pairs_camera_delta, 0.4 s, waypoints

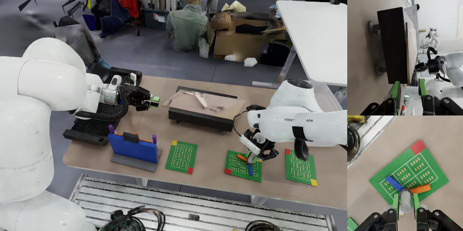R 304 160 848, -16 74 65, -63 -59 51, 27. L -77 -59 967, 99 16 2, 12 -64 -76, 35. Camera 798, 0 -65 -76

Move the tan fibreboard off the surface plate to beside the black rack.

R: position x=+0 y=-13 z=-15 rotation rx=-0.1 ry=-0.2 rz=+0.2 grip=-27 | L: position x=+1 y=+0 z=+1 rotation rx=+0.1 ry=+0.0 rz=-0.1 grip=+1
